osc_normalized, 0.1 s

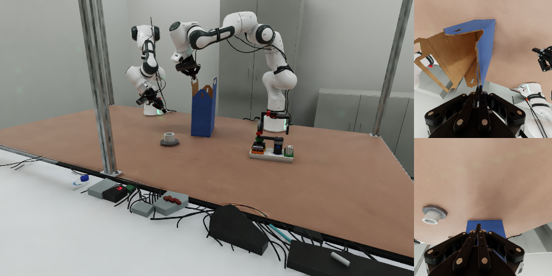R 360 -139 140, -19 61 -77, -96 -30 0, 0. L 280 47 362, -61 -2 -79, 30 -93 -21, 4. Camera 1665 804 487, -85 -41 -32, -43 90 0

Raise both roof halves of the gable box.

[0.000, 0.000, 0.000, 0.000, 0.000, 0.000, 1.00, 0.000, 0.000, 0.000, -0.001, 0.006, 0.000, 0.99]
